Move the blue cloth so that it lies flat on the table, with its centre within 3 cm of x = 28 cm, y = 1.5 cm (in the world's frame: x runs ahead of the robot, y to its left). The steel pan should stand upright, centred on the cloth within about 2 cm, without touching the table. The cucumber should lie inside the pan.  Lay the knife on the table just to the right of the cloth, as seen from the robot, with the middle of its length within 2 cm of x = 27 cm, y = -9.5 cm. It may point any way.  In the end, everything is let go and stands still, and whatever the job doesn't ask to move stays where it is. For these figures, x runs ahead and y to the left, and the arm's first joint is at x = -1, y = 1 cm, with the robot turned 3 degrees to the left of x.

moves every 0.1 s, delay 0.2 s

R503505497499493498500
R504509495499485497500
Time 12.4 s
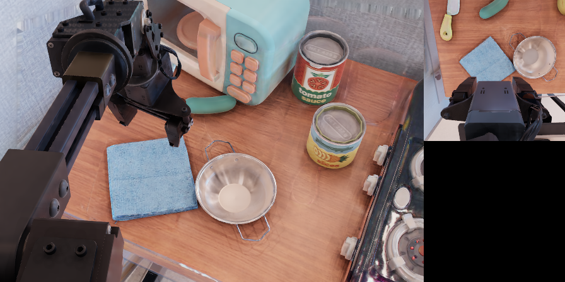C555 R488617335505599511411500546056

R506513492498482495493
R506513493499483495493
R506512492498483496492
R507512492498483496500
R507512492499483495495
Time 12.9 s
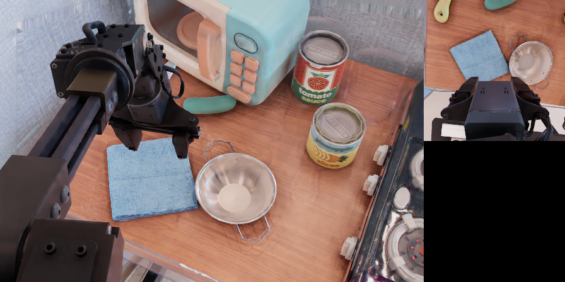C555 R490623332509599508402507521049

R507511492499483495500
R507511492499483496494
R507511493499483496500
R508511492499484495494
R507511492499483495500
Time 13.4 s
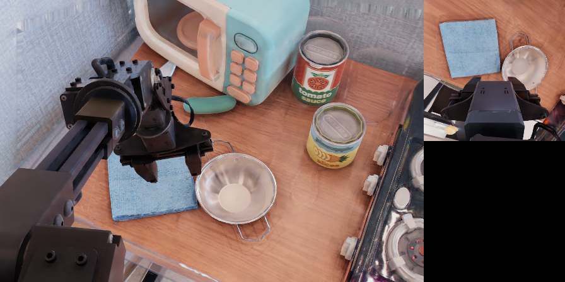C555 R493629327515599509402516489041

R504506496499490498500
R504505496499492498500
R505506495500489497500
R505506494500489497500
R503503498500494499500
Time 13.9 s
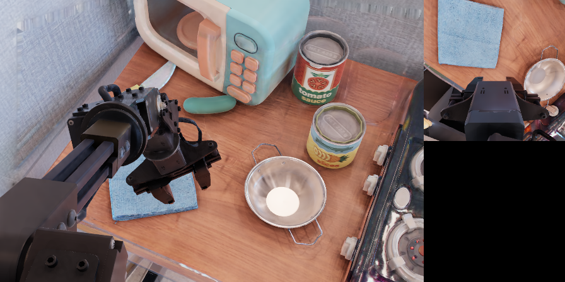C555 R496632324519598510408521468036

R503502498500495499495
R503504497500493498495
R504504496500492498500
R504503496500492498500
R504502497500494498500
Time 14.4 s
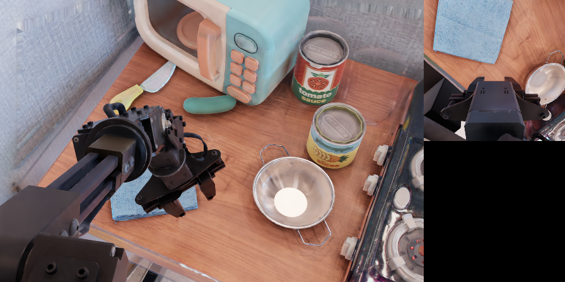C555 R498635322521597511415524454032

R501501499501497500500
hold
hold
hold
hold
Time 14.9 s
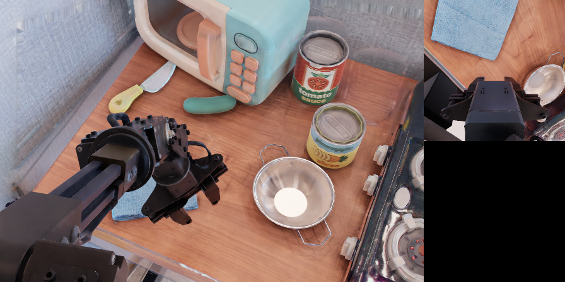C555 R500636320522597512418525448032

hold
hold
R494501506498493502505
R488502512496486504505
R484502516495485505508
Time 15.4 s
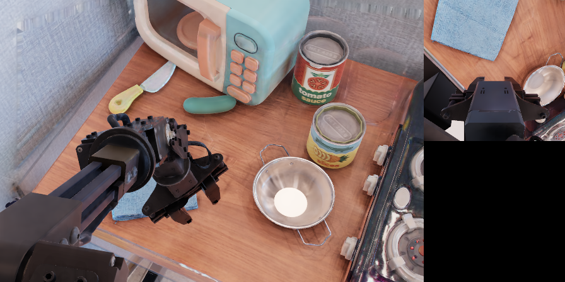C555 R499636321521597513420525445032

R484502518494485505506
R483503517494484505508
R483503517495484505506
R489501511497491503500
R490503509497492502506
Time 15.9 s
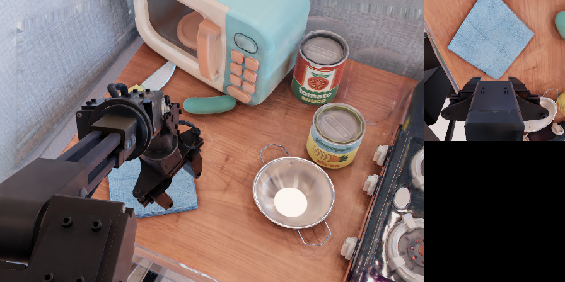C555 R493636328511599510436515424044

R489503510496490503506
R488503510496490503500
R492502508498494502500
R493502506498495502500
R493502506497494502500
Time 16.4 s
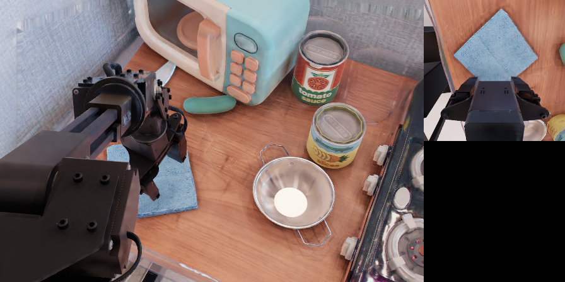C555 R489637331505600506449508414052

R492502507498494502500
R492503507498494502500
R492503507497494502500
R493503506498496502500
R495502504
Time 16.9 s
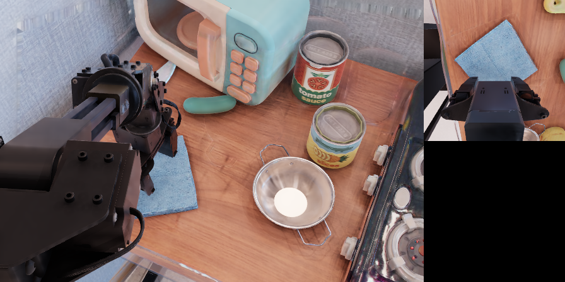C555 R487638333503600503457504410052

R497501502
R497500502
R497500502
R498500502
hold
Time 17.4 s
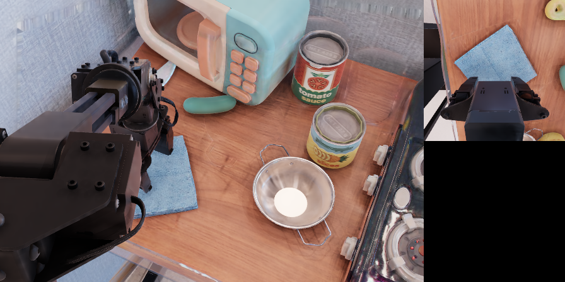C555 R485638335501600502460502409052

hold
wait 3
R501508499
R501515499
R501517500
R502516498
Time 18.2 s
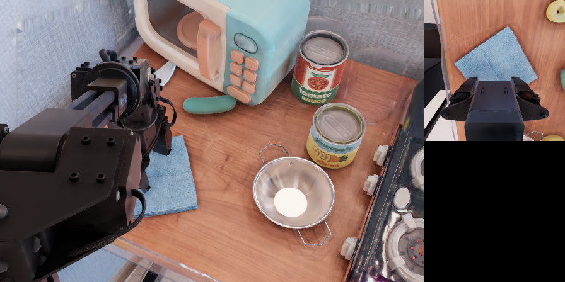C555 R485640335501600501460501408052

R501513497
R502511497
R507507495
R512503491499502500500
R520502487499503500500
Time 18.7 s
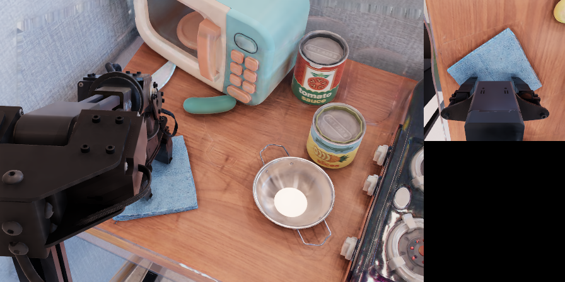C555 R485645336501600501461501408052

R528503483499505500500
R531503482499506500500
R528502482499505500500
R521502485499504500500
R518503487499504500500
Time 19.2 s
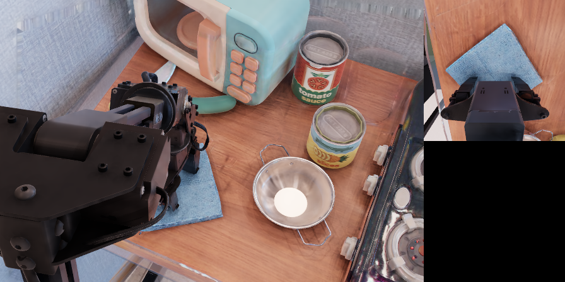C555 R495645331500600501458501409052

R515503489
R514502489
R511503489499503500500
R509502492499503499500
R508503492
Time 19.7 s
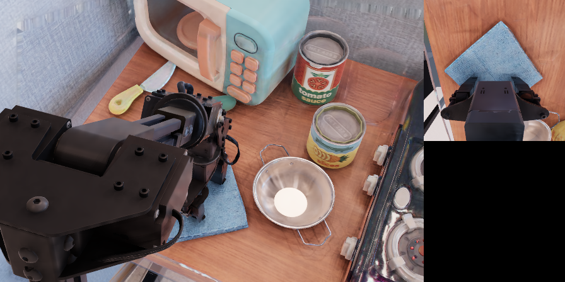C555 R501645328500600501455501411052

R509503492
R509502491500502500500
R508503491
R506502493
R504502494
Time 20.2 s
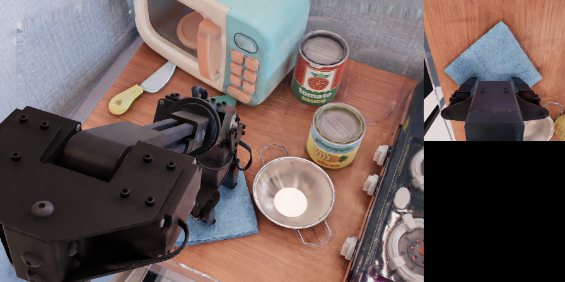C555 R505645327501600501453501412052

R503503494
R501503495
R502502495
R502502494
R501502496
R500502498
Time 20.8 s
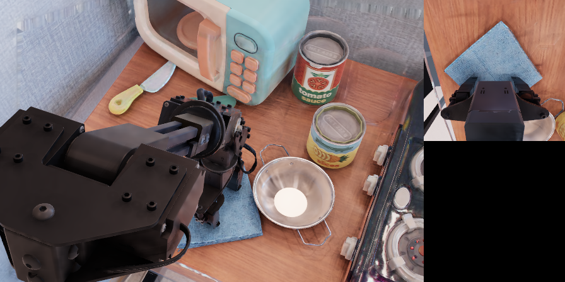C555 R506645326501600501452502412052

R500501498
R500501498
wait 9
R503501499499497500500
R506501498499495500500
R507501498500494500500
R507501498500496500500
R505501499
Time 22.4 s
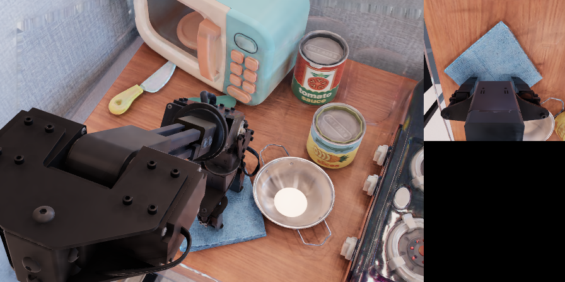C555 R507646325501600502457502410052

R502501500
R502501501
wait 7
R501497502
R502494503
R503483506501501499500
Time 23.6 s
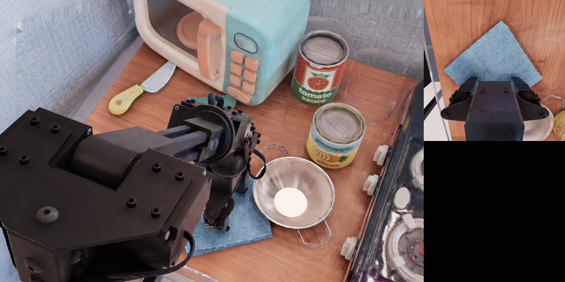C555 R508646325501600501458501409052

R503471507502502499500
R503472509505509496500
R503477510508515493500
R501481508508517493496
R500482506507517494500
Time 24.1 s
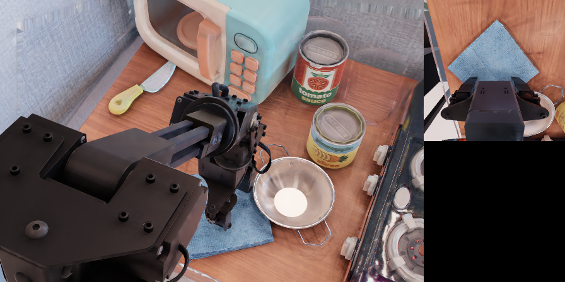C555 R509641324501600498449499414052

R501484504506517494492
R501484503507516493494
R503487503508516493492
R504489502507516494494
R504492502506515494491
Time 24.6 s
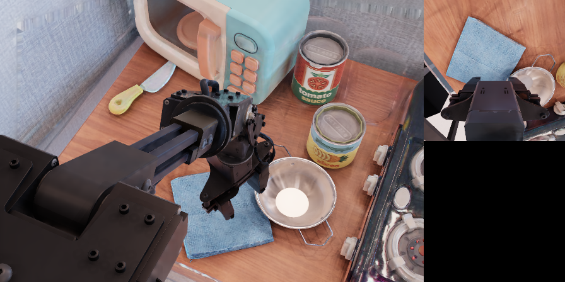C555 R512637323511599502423510437042

R504493502507515494494
R502494502506510496500
R503493502506510496500
R504494502506513495500
R502494503506510495500
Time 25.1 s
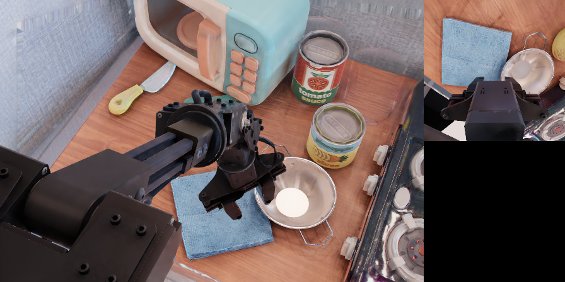C555 R515637322519598503410519460033

R500493504504503497500
R499493505503499498500
R498493506503499499500
R498492506504499499500
R498492505504500499500
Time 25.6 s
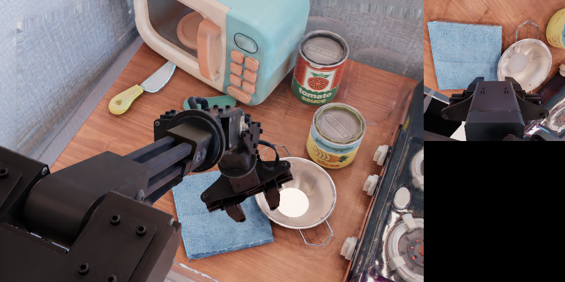C555 R516638321523597503407523472033

R498493505503500499500
R499494504
R499496504
R499497503
R500498501
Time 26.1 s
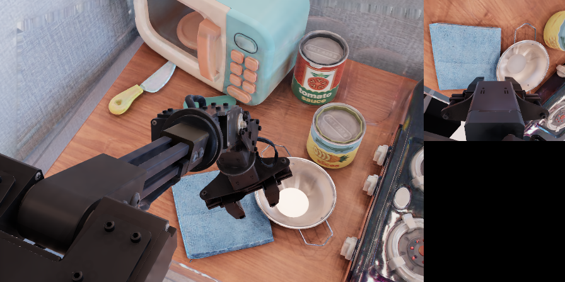C555 R516637321524597504407524472033

hold
hold
hold
R502507501
R504515501
R506517501
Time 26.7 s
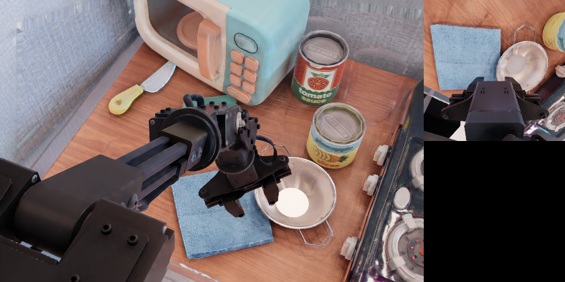C555 R516636322524597506407525472033

R506518499
R505514499
R505512498
R503507499500500500467
R502504498499500500467
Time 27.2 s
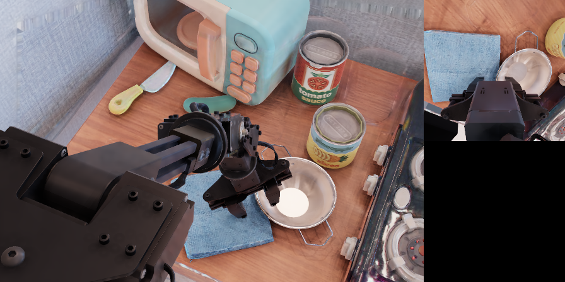C555 R517642324525597508408526471033

R502503498499500500481
R502503498499500500494
R501503497499500500494
R502502498499500500494
R501493498
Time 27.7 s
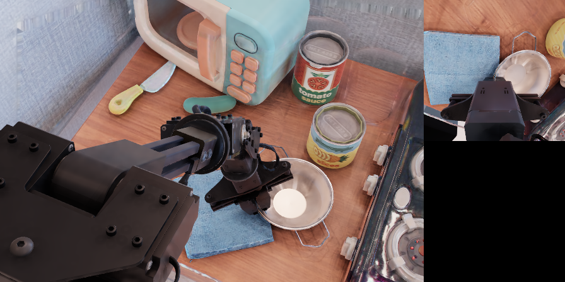C555 R517642324525597508408526471007

R501485498
R501478500
R501474502
R501481504503500499494
R501491504503500499494
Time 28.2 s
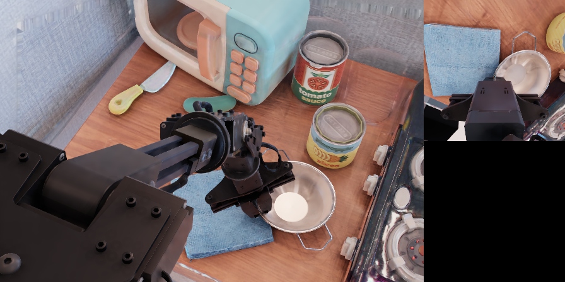C555 R517639322524597505408524471007

R500496502
R500496502
R500497502
R500497502
R501497502
R500497501
R500498501
hold
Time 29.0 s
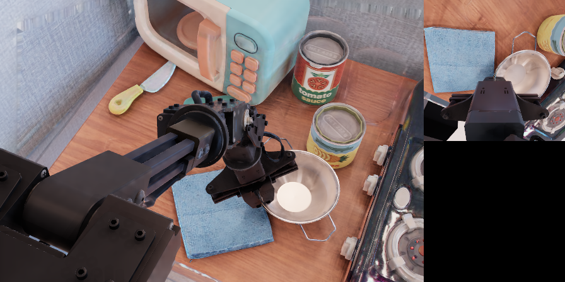C555 R518636323525597507408526472007

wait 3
R490500502500506500494
R480500503500513500494
R473500505500514500494
R470501505499514499494
R471500505499515499494
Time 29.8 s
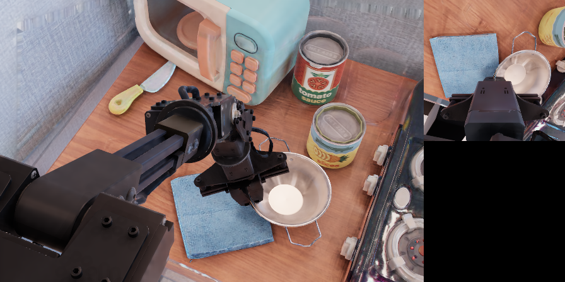C555 R513635324524597504404525486007

R472500505499514499494
R483501504500507499494
R485503503500506499494
R484504502499511499494
R483504503499509500494
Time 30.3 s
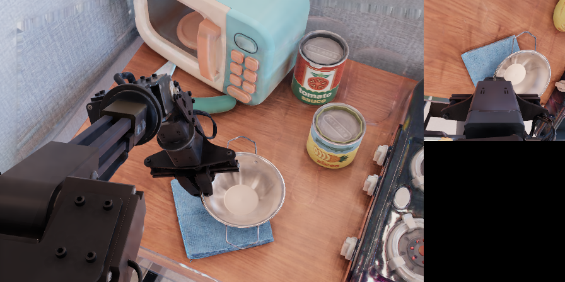C555 R501635326525597499404525511007

R490503502499504500494
R495506500
R496510500499502500494
R496511500
R496510500
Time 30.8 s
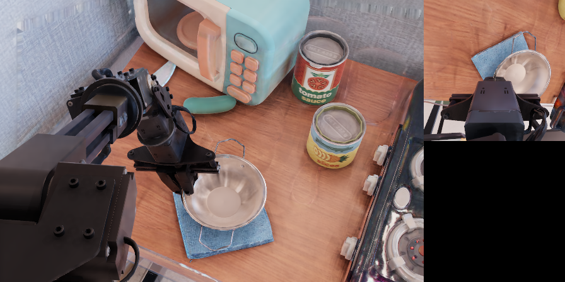C555 R496636326525597496406526521007

R496508499
R497508499
R498510498
R499509499
R499507497499500499522
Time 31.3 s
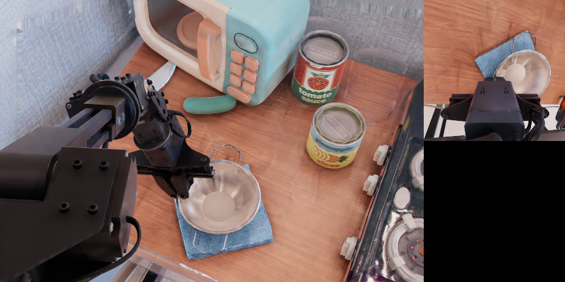C555 R495638327525597495406525522007

R499505497499500499522
R499505497498500500516
R499504497
R500504497
R500503497
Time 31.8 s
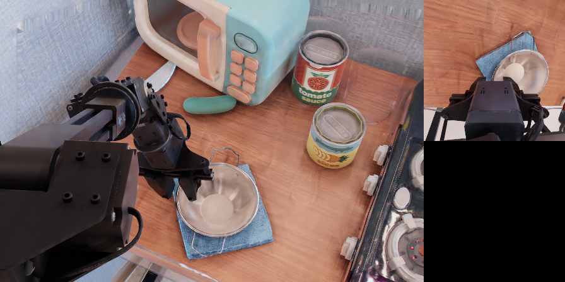C555 R495640327525597495406526523027

R499503497
R500502498
hold
hold
hold
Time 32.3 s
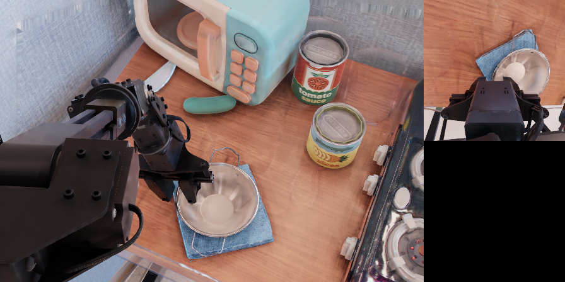C555 R495640327525597494406526523027

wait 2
R497488501501501499500
R493475503
R493473508506508499500
R495474515512514498500
R498483518511515498507
R500489522511515498507
R502494524511516497507
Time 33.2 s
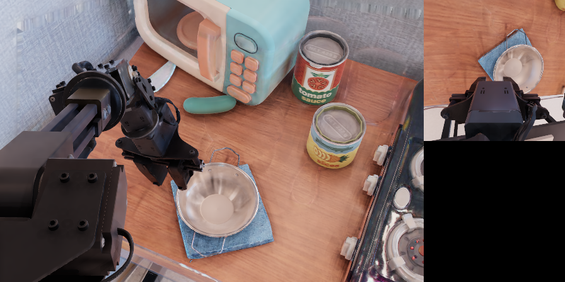C555 R493633329527596498411526538029

R502496525511516497500
R502498524510515498506
R502498525510515497500
R502498525510515497505
R502498525511515498500
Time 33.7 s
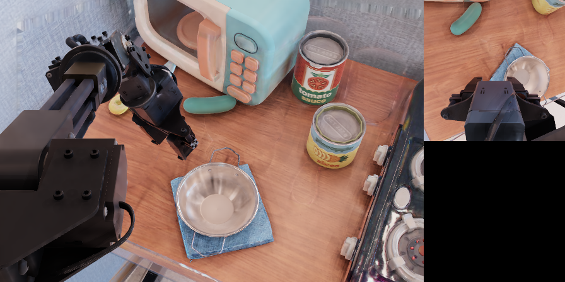C555 R493630339532595506429520567040

R502499525511515498506
R502499525510515497505
R500499516506508498500
R500502513506506499500
R501504514507510498500
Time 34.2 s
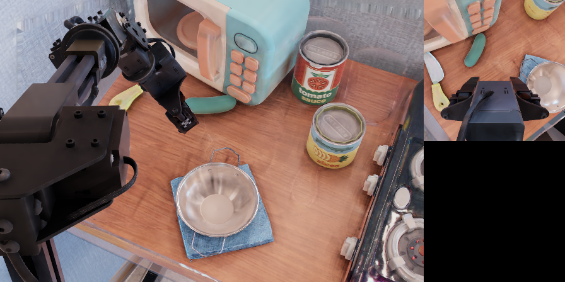C555 R494631351538592512451509587047

R500504514506509498500
R499502509504504499500
R499501508504504500506
R500502508504505499506
R500503509504505499500
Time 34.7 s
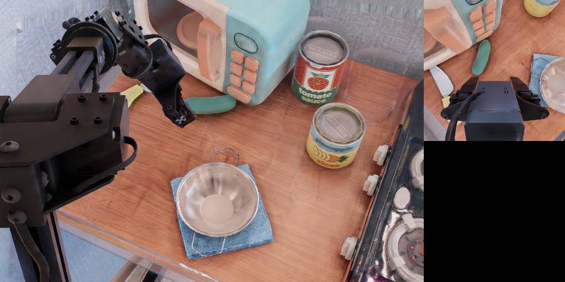C555 R495633355542590514463503593049

R499503509504505499500
R499503508505505499500
R499503507504504499500
R499500505
R500498504
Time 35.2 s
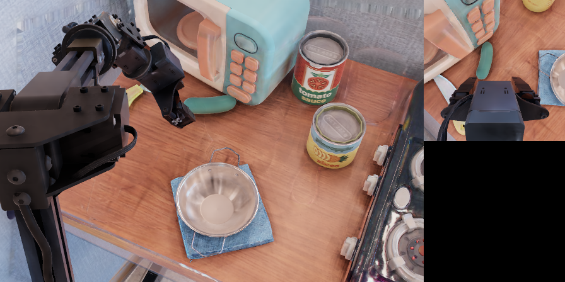C555 R495636358545588515473497596053

R500497504
R500497503
R500497503
R500498502
hold
